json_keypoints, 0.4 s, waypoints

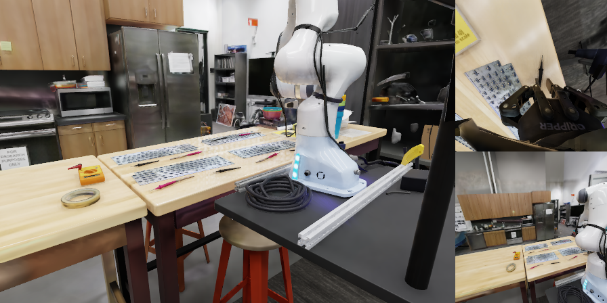R 245 -331 25, 0 1 -100, -87 48 1, 26. Camera -413 720 358, 71 -64 -29, -67 -74 -1
{"arm": {"points": [245.1, -332.7, 145.3, 265.1, -342.2, 25.1, 224.9, -320.0, 25.5]}}

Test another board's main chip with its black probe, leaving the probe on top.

{"arm": {"points": [243.7, -336.1, 133.8, 264.4, -347.5, 13.8, 223.6, -325.3, 13.7]}}
